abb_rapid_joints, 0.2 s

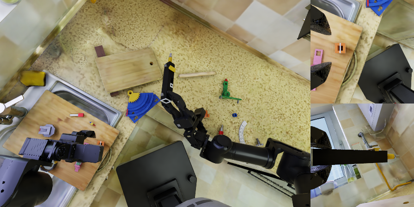R joints -9 -48 57 -113 -151 -15 48, 463 -99 201, 87 36 32, 10 52 -85, 32. L joints -71 70 -82 -114 4 14 -76, 381 243 106, -12 -23 -97, -88 48 0, 58. Camera 363 79 799, 13 -20 -97, -36 -92 14
T_ROB_R: MoveAbsJ [-9.2,-47.6,56.6,-113.2,-150.9,-15.4,47.6], vmax, fine, tool0;
T_ROB_R: g_MoveTo 31.9;
T_ROB_L: MoveAbsJ [-70.9,70.1,-82.5,-113.6,3.7,13.8,-75.8], vmax, fine, tool0;
T_ROB_L: g_MoveTo 57.7;

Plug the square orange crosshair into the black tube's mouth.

T_ROB_R: MoveAbsJ [-9.2,-47.6,56.6,-113.2,-150.7,-15.2,47.7], vmax, fine, tool0;
T_ROB_R: g_MoveTo 0.0;
T_ROB_L: MoveAbsJ [-70.3,69.5,-83.1,-113.4,3.1,14.1,-74.8], vmax, fine, tool0;
T_ROB_L: g_MoveTo 51.2;
